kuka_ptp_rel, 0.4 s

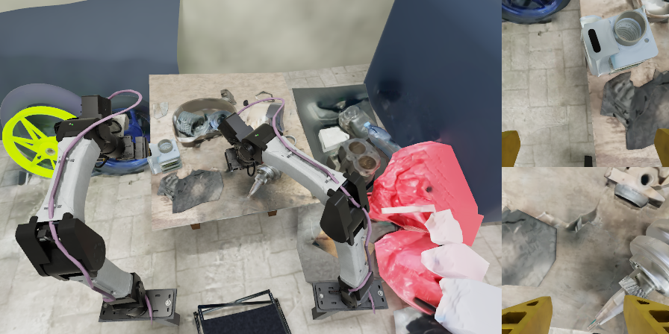R joints 43 116 112 -60 12 25, 379 -1 182, 45 13 -88, 27 -96 -1, 48. L joints 5 93 93 -64 0 0, 383 343 234, 45 4 -89, 8 -100 0, 90. Camera -130 0 903, 56 -3 -83, -4 -100 1

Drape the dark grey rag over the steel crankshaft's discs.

R: PTP_REL {A1 1.84, A2 6.67, A3 2.58, A4 3.36, A5 0.25, A6 1.17}
R: GRIP(47.5)
L: PTP_REL {A1 0.00, A2 0.00, A3 0.05, A4 -0.06, A5 0.00, A6 -0.01}
L: GRIP(91.3)
